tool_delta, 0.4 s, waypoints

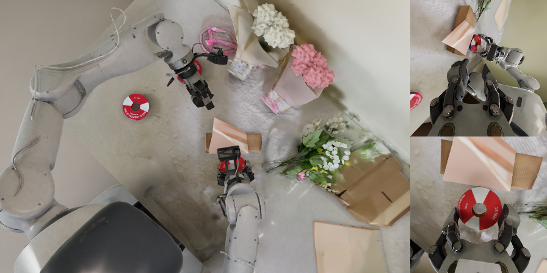R 90 1307 65, -9 87 49, 99 0 16, 94. L 7 1151 249, 47 60 -65, 40 -80 -45, 27. Camera 1368, 0 99 13, 100 0 0

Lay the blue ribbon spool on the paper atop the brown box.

R527502480500500500476 L500497495501500500501
